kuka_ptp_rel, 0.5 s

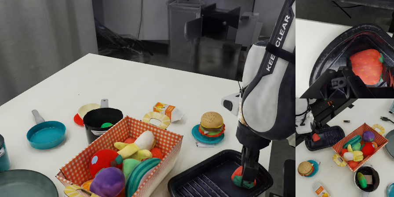R joints -36 15 3 -163 4 177 -44, 281 -185 25, -3 2 -100, -14 99 3, 46. Camera 298 379 556, 35 -78 -52, -91 -40 0

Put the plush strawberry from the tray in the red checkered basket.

PTP_REL {A1 1.15, A2 -15.99, A3 0.86, A4 -2.28, A5 0.45, A6 -13.31, A7 -0.01}
GRIP(6.3)
